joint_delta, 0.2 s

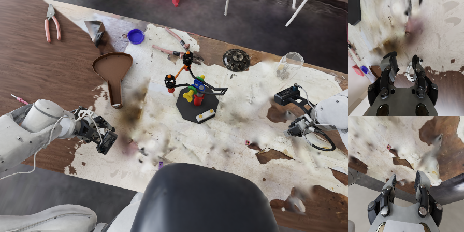R joints 75 -62 -78 -93 46 -23 65, 424 -320 186, 4 3 -100, 63 -78 0, 50. L joints 70 34 -62 -128 72 -39 20, 295 312 110, 19 -38 -90, -87 36 -34, 36. Camera 159 27 868, 31 7 -95, 22 -98 0

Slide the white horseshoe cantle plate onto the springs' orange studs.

R500500500500500500500501 L573488459571572485569499
